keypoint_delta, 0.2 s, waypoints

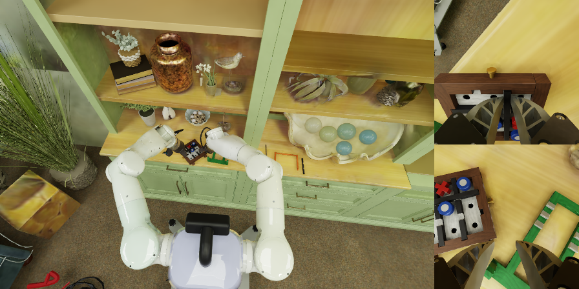R -37 1156 708, -17 91 39, 92 0 40, 24. L -186 1193 709, 26 94 22, -62 -1 78, 7. Camera 1222, 1 84 54, 100 -1 0

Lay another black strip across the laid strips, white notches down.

R500500500495500498504500502 L500500499491500511508500491
